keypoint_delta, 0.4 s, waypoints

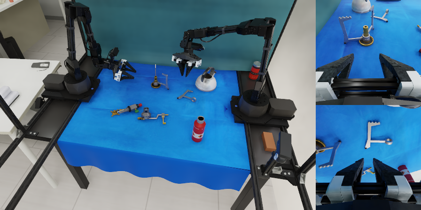R 141 663 914, -4 97 -25, 81 -12 -58, 20. L -148 712 986, 95 30 -11, -12 1 -99, 55. Camera 792, -1 70 71, 100 1 0

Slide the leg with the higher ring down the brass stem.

R532589522476482455468482460 L500500500500500500500500500
